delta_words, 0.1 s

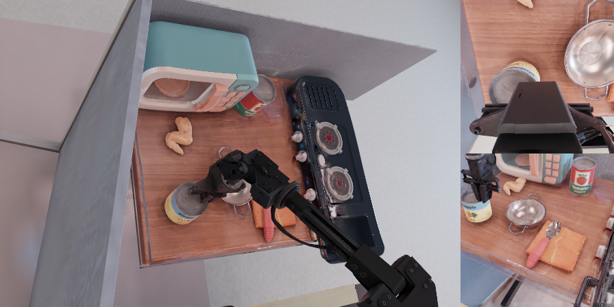R 327 672 209, 3 100 -5, 98 -2 18, 8. Camera 742, 45 81 36, 87 -49 0

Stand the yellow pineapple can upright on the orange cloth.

R right 23 up 40 away 11 tipaway 4 cw 1 tipleft 2 close 8
